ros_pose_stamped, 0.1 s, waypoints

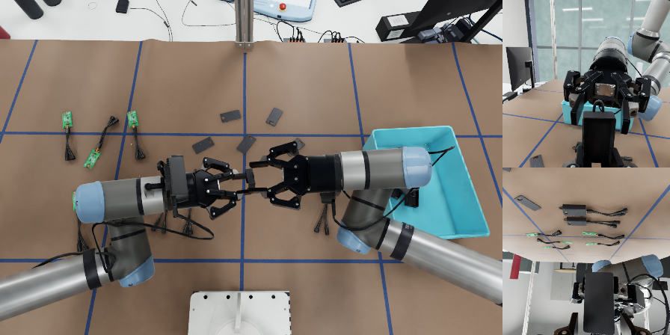R 365 -34 263, 3 97 -25, -100 2 -3, 53. L 363 -16 222, 18 -95 -26, -98 -19 0, 35. Camera 193 -21 796, 34 -1 -94, -1 -100 1
right_pose: {position: {x: 0.3651, y: -0.0342, z: 0.2627}, orientation: {x: -0.560, y: 0.557, z: 0.421, w: 0.447}}
right_gripper: {position: 0.0535}
left_pose: {position: {x: 0.3632, y: -0.0163, z: 0.2218}, orientation: {x: 0.612, y: -0.506, z: 0.468, w: 0.387}}
left_gripper: {position: 0.0351}

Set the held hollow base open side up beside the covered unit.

right_pose: {position: {x: 0.3650, y: -0.0493, z: 0.2675}, orientation: {x: -0.560, y: 0.556, z: 0.421, w: 0.446}}
right_gripper: {position: 0.0527}
left_pose: {position: {x: 0.3634, y: -0.0154, z: 0.2219}, orientation: {x: 0.611, y: -0.508, z: 0.467, w: 0.388}}
left_gripper: {position: 0.0000}
